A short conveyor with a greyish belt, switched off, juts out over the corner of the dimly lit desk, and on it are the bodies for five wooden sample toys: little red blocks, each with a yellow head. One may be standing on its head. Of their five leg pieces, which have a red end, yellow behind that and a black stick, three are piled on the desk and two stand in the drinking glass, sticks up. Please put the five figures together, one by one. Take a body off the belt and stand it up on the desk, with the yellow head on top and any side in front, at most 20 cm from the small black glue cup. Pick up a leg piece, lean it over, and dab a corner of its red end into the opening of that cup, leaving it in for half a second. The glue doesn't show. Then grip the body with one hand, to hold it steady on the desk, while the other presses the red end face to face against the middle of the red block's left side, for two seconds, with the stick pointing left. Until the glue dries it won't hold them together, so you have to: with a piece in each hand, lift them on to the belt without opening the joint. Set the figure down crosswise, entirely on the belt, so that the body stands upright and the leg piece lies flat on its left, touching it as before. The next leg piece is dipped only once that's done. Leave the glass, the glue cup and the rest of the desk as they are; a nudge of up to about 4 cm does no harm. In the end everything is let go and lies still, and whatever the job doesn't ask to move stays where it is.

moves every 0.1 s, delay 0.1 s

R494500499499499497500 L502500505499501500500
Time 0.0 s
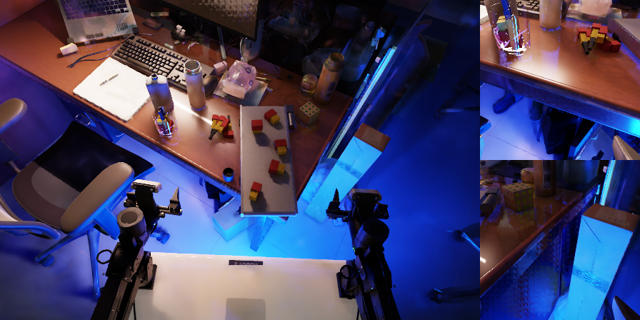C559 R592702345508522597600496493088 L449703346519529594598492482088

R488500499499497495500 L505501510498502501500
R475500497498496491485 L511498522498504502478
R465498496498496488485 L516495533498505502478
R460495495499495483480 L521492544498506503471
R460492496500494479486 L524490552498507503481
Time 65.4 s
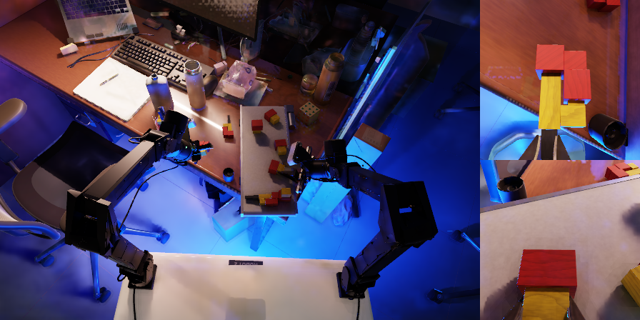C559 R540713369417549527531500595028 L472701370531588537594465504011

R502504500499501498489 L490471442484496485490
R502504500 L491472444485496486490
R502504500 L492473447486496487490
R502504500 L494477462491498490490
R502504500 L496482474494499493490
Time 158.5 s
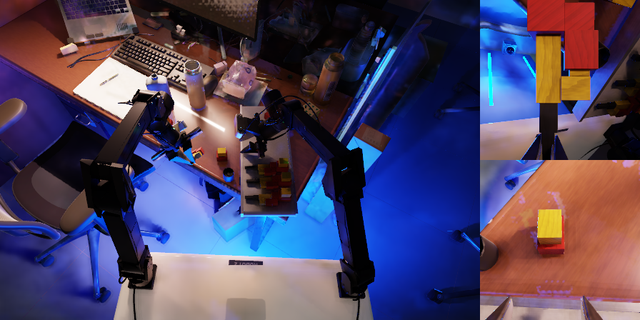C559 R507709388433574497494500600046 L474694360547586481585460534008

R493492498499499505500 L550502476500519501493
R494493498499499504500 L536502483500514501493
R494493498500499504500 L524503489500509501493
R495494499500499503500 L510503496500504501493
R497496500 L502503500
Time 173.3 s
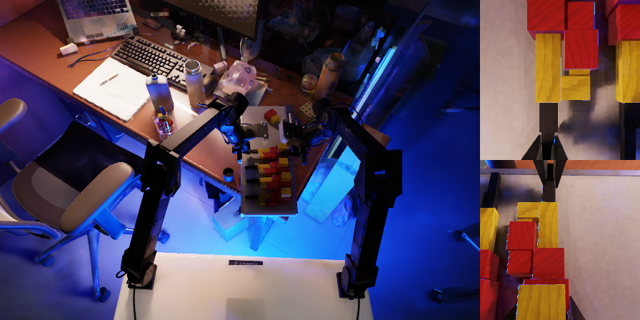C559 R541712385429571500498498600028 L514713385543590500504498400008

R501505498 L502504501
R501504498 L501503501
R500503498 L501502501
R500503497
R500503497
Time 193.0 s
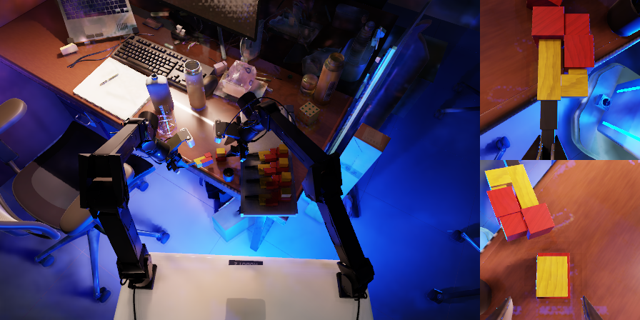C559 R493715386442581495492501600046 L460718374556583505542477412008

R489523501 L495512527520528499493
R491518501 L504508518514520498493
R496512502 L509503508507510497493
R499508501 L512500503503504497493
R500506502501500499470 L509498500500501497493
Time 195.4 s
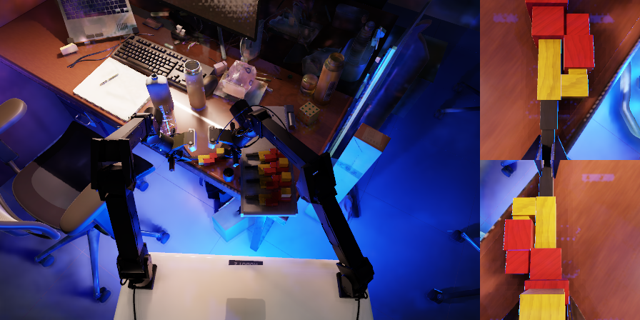C559 R489722387442581495492500600028 L463724384559581504509498400008

R501503500 L506498503
R501503500 L506497503
R501503500 L506497503
R501503500 L506497503
R501504500 L506497503
R501504500 L506497504
R500503500 L500500500500500500493
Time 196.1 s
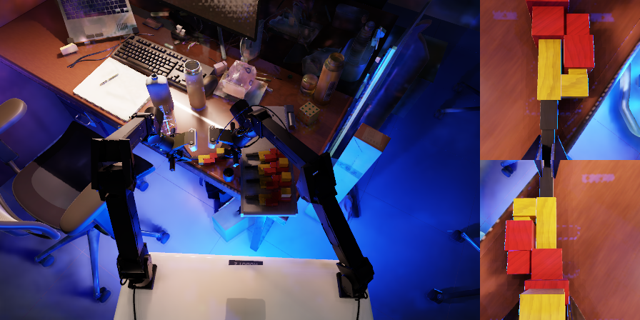C559 R489722387442581495492500600028 L463724384558581504510498401008

R500503500
R500504500
R500504500
R500503500
R500503500
R500504500
R500503500
R500503500
R500503500
R500504500
R500503500
R500503500 L501499500
R500503500 L502499501
R500503500 L502500501
R500503500 L502500500
R500504500 L502499501
R500504500 L502499501
R500503500 L502500500
R500503500 L502500501
R500503500 L502500501
R500503500 L502499500
R500504499
R500504500
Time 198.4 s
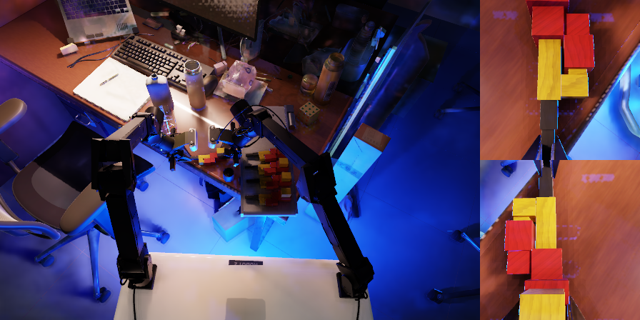C559 R489722387442581495492500600028 L463724384558581504510498401008

R500504500
R500503499
R500503499
R500504500
R500503500
R500502499 L502499500
R500500499 L501498500
R500499499 L501497500
R500499499 L501497500
L501498500
R498499499 L500498500
R498499499 L500498500
R498499499 L500498500
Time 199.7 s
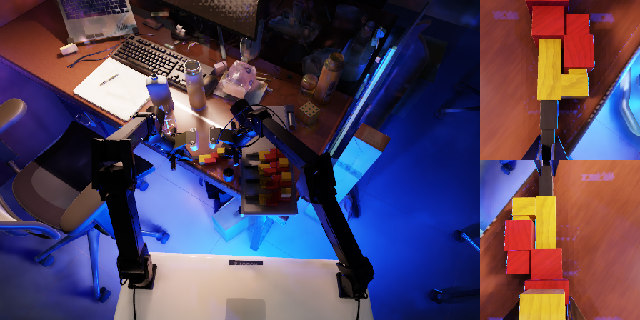C559 R490722387443582495493500600028 L463724384557582504510498401008

R498499499
R498499499
R498499499
R498499499
R498498499 L500498500
R498497499 L500497500
R499497499 L500498500
R499497499
R499497499
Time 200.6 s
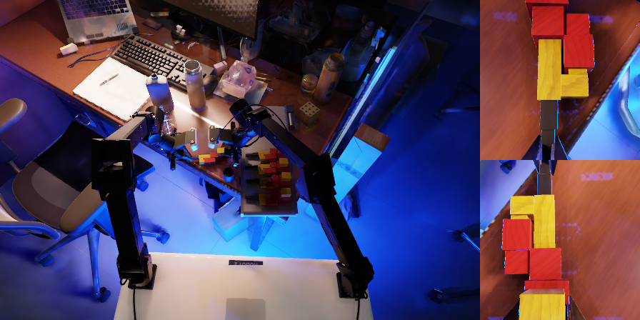C559 R489721387443582496492500600028 L463724384558581504510497401008

R499497499
R499497499
R499497499
R499497499
R499497499
R499498499
R499498499
R499498499
R499498499
R499498499
R499498499
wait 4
R500498498 L501499499
R501497498499500500490 L501497499
R502493498 L503493499499500500493
R504490498499500499490 L504491498
R508486499 L507486500498500501493
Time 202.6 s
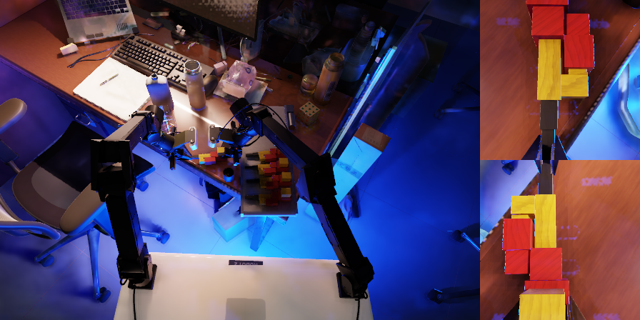C559 R490720386443582495492501600028 L463722384558581504510497401008

R510483500 L509483501
R514481502 L513481503
R516480502 L515481504
R521480504 L520481506
R523481505 L523482508
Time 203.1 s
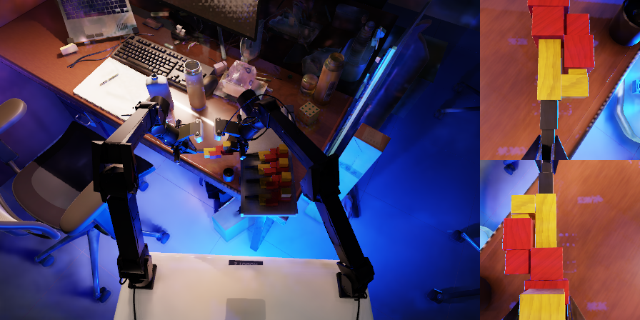C559 R496711388443582495493502600028 L469713385559581502509496400008

R526484506 L526485509
R528487506501500500490 L529489510
R530491506 L531493510499500501493
R530492507 L531494511
R530496507 L531498511500500501493
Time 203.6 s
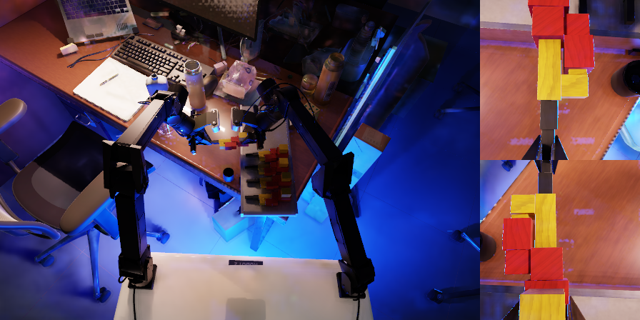C559 R509703391443582497494500600028 L483705389559581502509497400008

R531498507500500500490 L532500511
R532500508 L533502512501501501493
R532501508 L533503512
R531505508501500500490 L533507512
R531507509 L533509512501501502493
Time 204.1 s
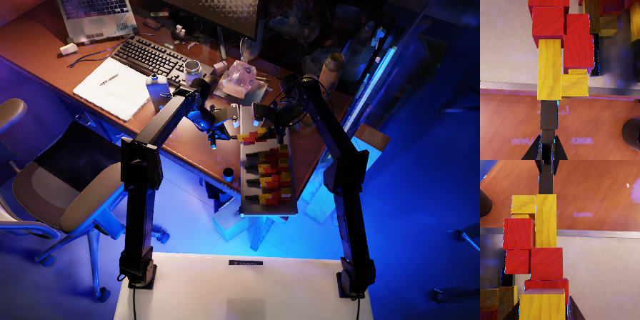C559 R525702395442582497495500600028 L499704393559581501507496400008

R529509510501501500490 L531511513
R526511509501501500490 L529513511502501502493
R521513508 L524515509502501502493
R518513508502501500490 L520514509503502501493
R512512506 L514514508503501501493
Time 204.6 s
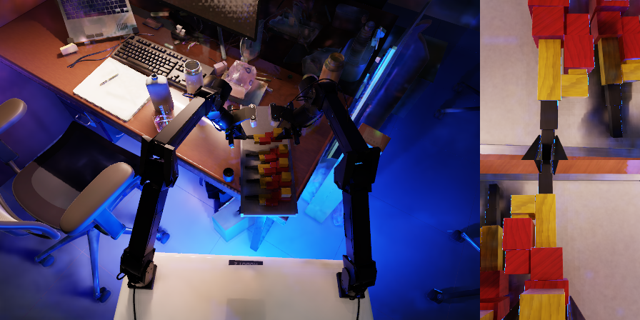C559 R538707398443582498498500600028 L512709397559581500505496400008

R508511504501501500490 L511514506503501501493
R504508502 L507511505
R502507500500501500490 L504510503
R502505500 L503508502
R501503500499500499490 L503507502501500502493
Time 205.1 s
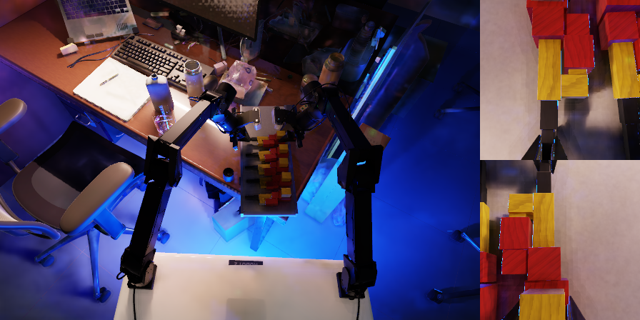C559 R541712399442582499499500600028 L514713398559580500504497400008

L502505502
R501502499 L502505502
R500503499 L502506502
R500503499 L501506502
R500503499 L501506502
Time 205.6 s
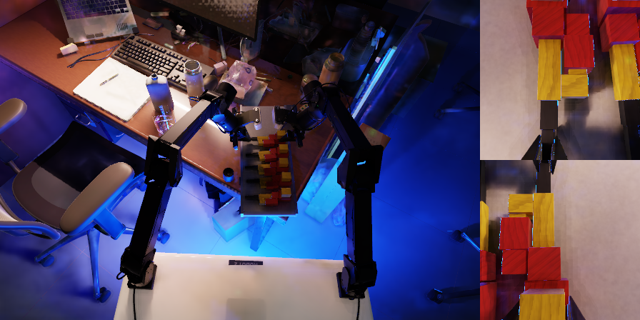C559 R541712399443582499499500600028 L515713398559580499504497400008

L501505502
L501504502
L501504502
R501501499 L499504502
R502501499 L498505503
R503501499500500500514 L497506503502500502514
R505501499500501500511 L495506504502500502511
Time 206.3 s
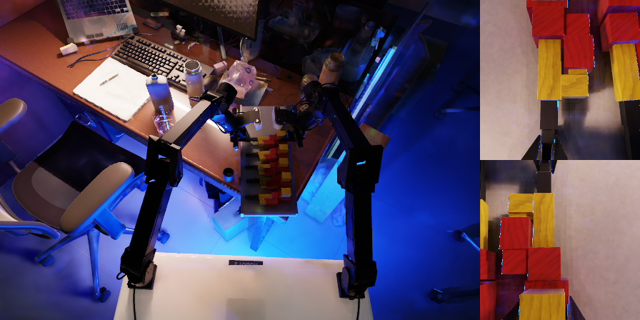C559 R541712399443582499498500600030 L515714398559580500503497400009

R507501500500501499507 L493505503501500502507
R512498504 L488505505500498503500
R514493504502502498500 L483502505500497504500
R516491503501502498500 L481498505500498504500
R522482503501501497500 L475489503500498504500
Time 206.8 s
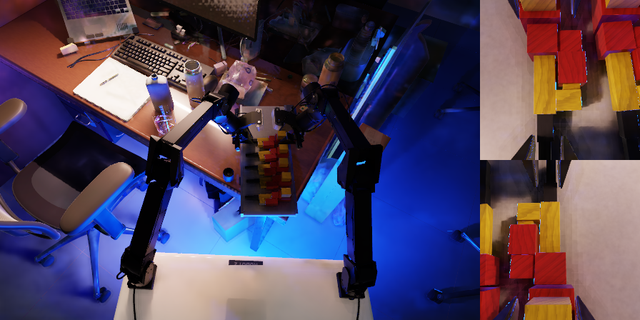C559 R540712398441581498498501600038 L516713397561580499501498400018

R527474502501501497500 L470480501500498503500
R535472495500501497506 L461472493500498503518
R541473488498502497506 L456467487501498503518
R544471481499501496517 L456472481501498504533
R544468476500501497515 L458478479500498504525
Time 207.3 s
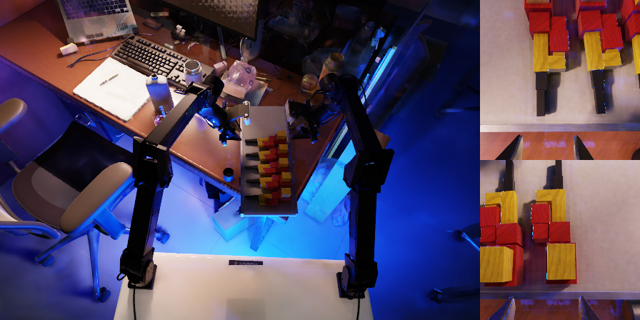C559 R551700396441580498498501600046 L505701394561579500502498400042

R535477479500501497510 L468488485499498504512
R528487484 L477494491499499503500
R517495491 L484501497499499504500
R512499496 L487502499499498504500
R510500498 L488502500500498504500
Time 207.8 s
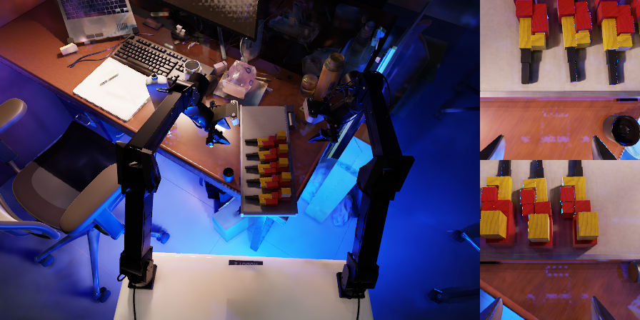C559 R561691389441580499499500600059 L497695389561580499502498400060

R510500499 L488502501500498504500
R510500499 L488502501500498504500
R510500499 L489503502500498504500
R508500499 L490503501500498503500
R506501499 L493502501
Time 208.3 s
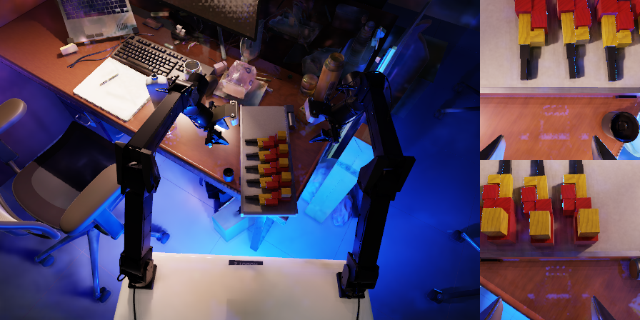C559 R562691389441581499499500600059 L496696389559580499502498400060

R503501499 L496501501
R502501500
hold
hold
hold
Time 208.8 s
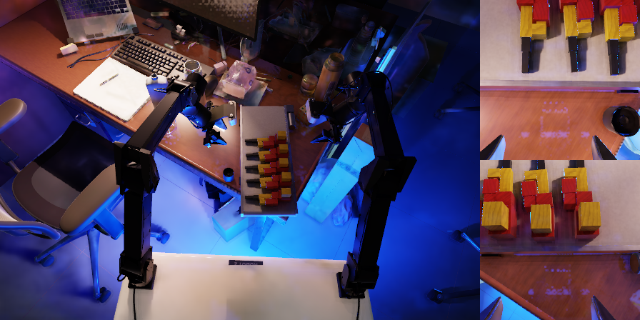C559 R563691389443582499499501600059 L495696389558581500503498400060

hold
hold
hold
hold
hold
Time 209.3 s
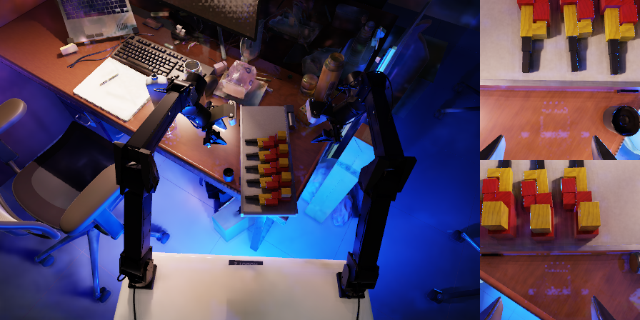C559 R563691389443582499499500600059 L494696389558581500503498400060

hold
hold
hold
hold
hold
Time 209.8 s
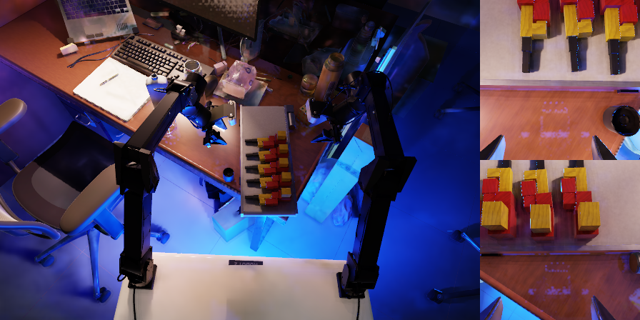C559 R563691389443582499499500600059 L494696389558581500503498400060

done
